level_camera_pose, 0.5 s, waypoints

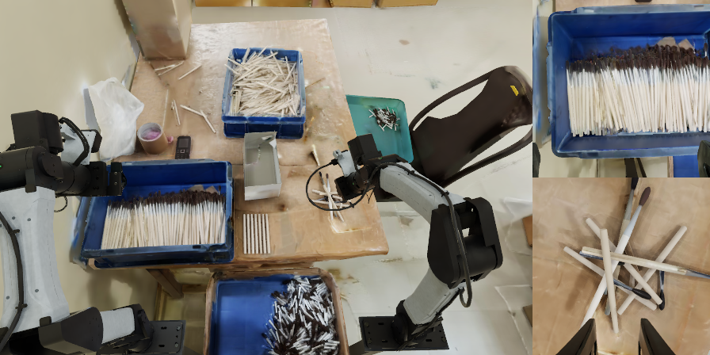R 236 828 498, -16 93 33, 91 0 42, 28. L -358 596 376, -1 88 48, 100 -1 4, 98. Camera 950, 1 84 55, 100 -1 0
R559707374484593533591500542028 L410649344499588548600499504098

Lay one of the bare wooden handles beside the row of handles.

R554712379482592534588500547022
